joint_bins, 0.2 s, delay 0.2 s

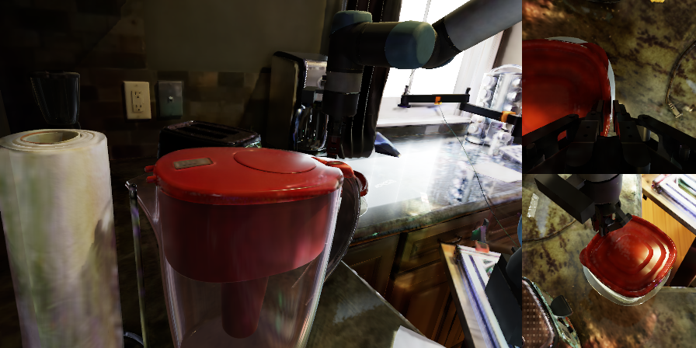R joints -212 -91 124 -123 -90 -38, 425 -111 143, -1 0 -100, 10 -100 0, 10. Camera 358 587 370, 30 -88 -37, -94 -34 6

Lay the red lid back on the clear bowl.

128 131 131 122 128 128 0
